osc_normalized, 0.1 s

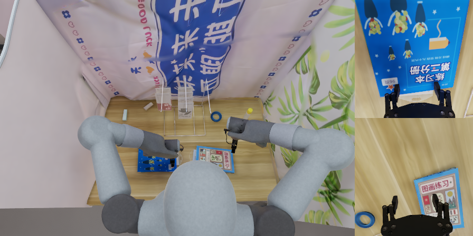R 359 -236 119, -5 -20 -98, -97 26 0, 71. L 290 100 32, 1 -2 -100, 100 8 0, 71. Camera 35 54 1211, 39 2 -92, 5 -100 -1

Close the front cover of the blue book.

[0.000, 0.000, 0.000, 0.000, 0.000, 0.000, -1.00, 0.003, 0.006, 0.016, 0.000, 0.000, 0.000, -1.00]
